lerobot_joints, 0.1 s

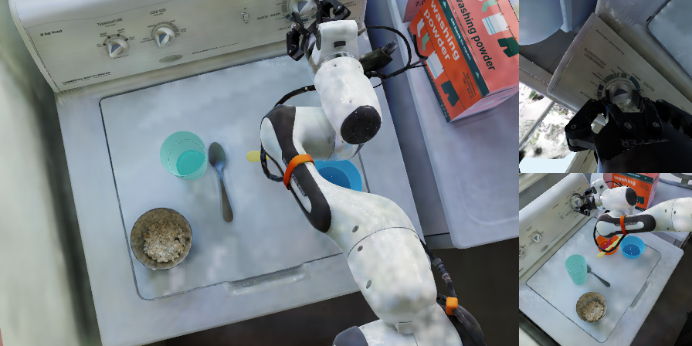R joints -4 51 5 -72 15 183 -55, 935 -37 106, 85 1 -53, -32 80 -50, 51. Camera 485 161 1155, 14 -3 -99, -22 -98 0
{"j1.pos": -4.2, "j2.pos": 51.3, "j3.pos": 5.0, "j4.pos": -72.4, "j5.pos": 14.7, "j6.pos": 182.7, "j7.pos": -55.4, "grip.pos": 58}

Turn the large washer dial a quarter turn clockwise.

{"j1.pos": -1.8, "j2.pos": 51.3, "j3.pos": 3.3, "j4.pos": -71.3, "j5.pos": 28.1, "j6.pos": 182.2, "j7.pos": -37.0, "grip.pos": 12}
